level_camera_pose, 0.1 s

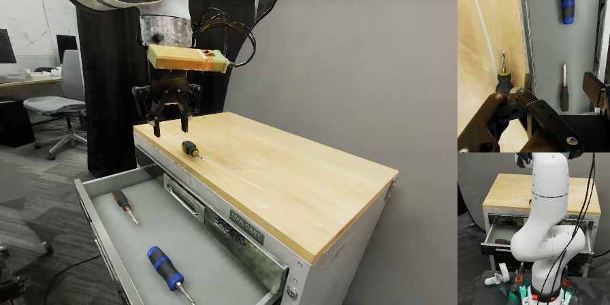R -116 169 478, 1 100 2, -80 2 -59, 62. Camera 265, 3 41 91, 100 -7 0
R471542369501600502420502441062

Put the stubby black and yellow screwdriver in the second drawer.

R475544381501600500418501443062
